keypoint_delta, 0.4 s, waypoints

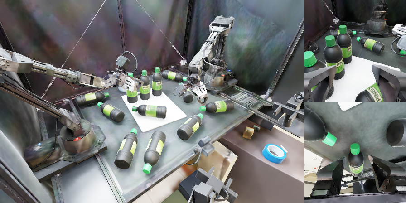R 274 520 722, 33 94 5, -13 -1 99, 57. L -76 390 714, 64 33 70, 74 -1 -67, 66. Camera 604, 0 59 81, 100 0 0

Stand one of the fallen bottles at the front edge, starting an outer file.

R504496496498500503499501494 L500500500500500500500500500
